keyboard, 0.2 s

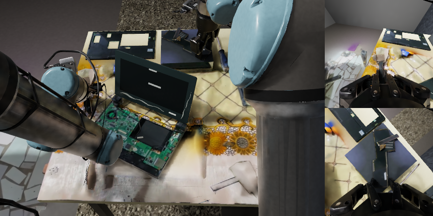R 109 668 729, -3 100 2, 67 0 74, 54. L -296 689 572, -14 81 56, 97 0 24, 20. Camera 716, -5 81 59, 100 6 0

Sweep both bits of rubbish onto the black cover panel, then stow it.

R> r1 z20 L> z30
